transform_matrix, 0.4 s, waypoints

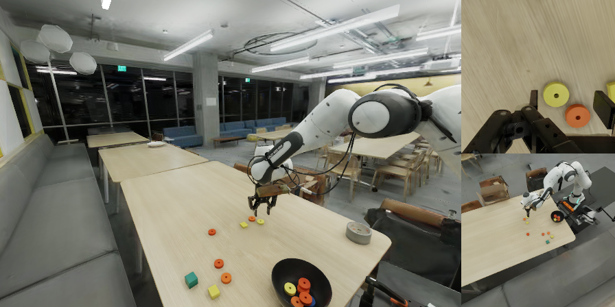R 664 -102 66, 0 0 -100, 53 85 0, 59. Camera 206 570 587, 68 -69 -26, -71 -70 -1
matrix: -0.846 0.534 -0.003 0.664 0.534 0.846 0.002 -0.102 0.004 0.000 -1.000 0.066; gripper: 0.059

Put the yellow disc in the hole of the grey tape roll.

matrix: -0.850 0.527 0.010 0.670 0.527 0.850 0.001 -0.108 -0.008 0.006 -1.000 0.015
